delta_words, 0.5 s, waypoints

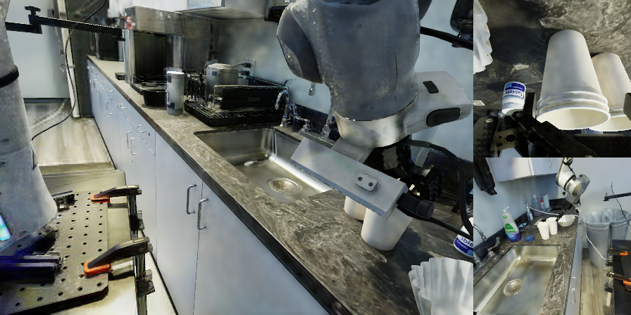R 273 198 376, 53 76 37, -57 -1 82, 88. Camera 319, 4 40 92, 99 -11 0

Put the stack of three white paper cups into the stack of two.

R right 29 down 45 away 17 tipnear 1
